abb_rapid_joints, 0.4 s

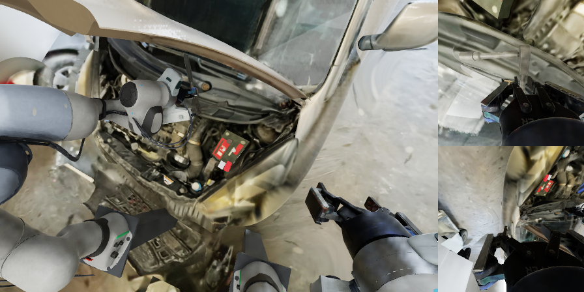R joints -3 -64 -9 -160 -3 125 -5, 345 -362 1204, 48 2 -88, 3 100 3, 87. L joints -5 31 -10 -129 -3 191 -28, 631 130 855, 47 -19 -86, -24 91 -34, 32. Camera 305 -181 1631, 17 18 -97, 26 -96 -13
T_ROB_R: MoveAbsJ [-2.8,-63.7,-8.5,-159.7,-3.5,125.4,-4.8], vmax, fine, tool0;
T_ROB_R: g_MoveTo 87.5;
T_ROB_L: MoveAbsJ [-4.8,31.3,-10.4,-128.8,-2.6,190.5,-28.5], vmax, fine, tool0;
T_ROB_L: g_MoveTo 31.8;

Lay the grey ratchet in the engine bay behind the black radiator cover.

T_ROB_L: MoveAbsJ [-6.0,31.5,-9.2,-128.4,-3.0,190.5,-28.4], vmax, fine, tool0;
T_ROB_L: g_MoveTo 31.7;
